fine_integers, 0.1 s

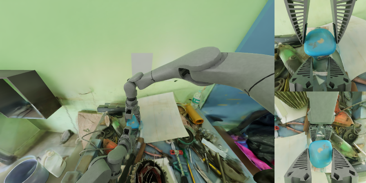R 505 69 151, 5 0 -100, 17 99 1, 100. L 486 72 67, 83 -17 -53, -20 -98 0, 69. Base. Camera 53 25 702, 86 1 -51, 1 -100 -1
50506,6887,15134,2667,30789,25,9951,48638,7234,6748,26528,-2758,14668,6904,0,0,0

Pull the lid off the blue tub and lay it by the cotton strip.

50308,6881,14874,2598,30814,10,7458,48627,7226,6741,26508,-2747,14667,6960,-7,7,2
